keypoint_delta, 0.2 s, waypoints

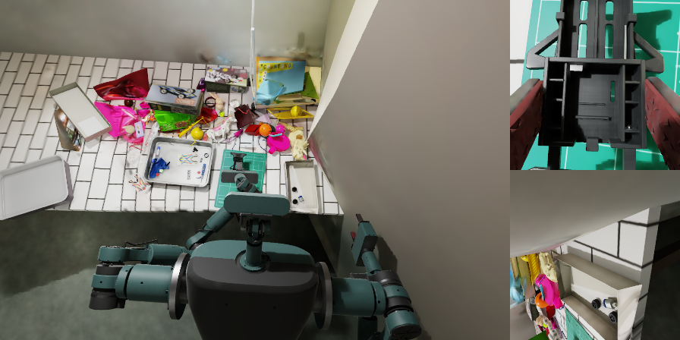R 427 1150 177, 5 65 76, -4 76 -65, 86. L -66 1227 432, -12 87 48, 99 13 0, 44. Camera 1324, 1 94 34, 100 -1 0

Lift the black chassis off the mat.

R500500500500500499500501500 L495489501466497494554507502
